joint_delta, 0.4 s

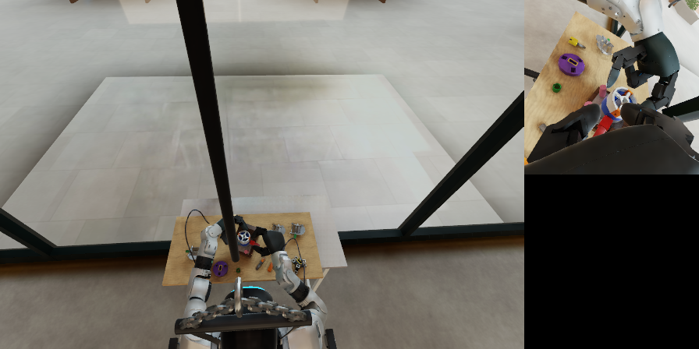R joints -25 -27 30 -27 -21 48 0, 329 -18 202, 21 83 -51, 86 9 50, 23, tips -26 63 125, -26 93 122, -58 39 54. L joints -51 16 -10 32 19 20 -41, 373 30 172, -36 -78 -51, 91 -41 -2, 59, tips 17 43 128, 18 108 127, 46 35 50. Camera -75 -17 1056, 66 -4 -75, -5 -100 1

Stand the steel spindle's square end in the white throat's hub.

R394376669498392458605498t500501500i500499500 L503560541448472496454507t500500500i500500500
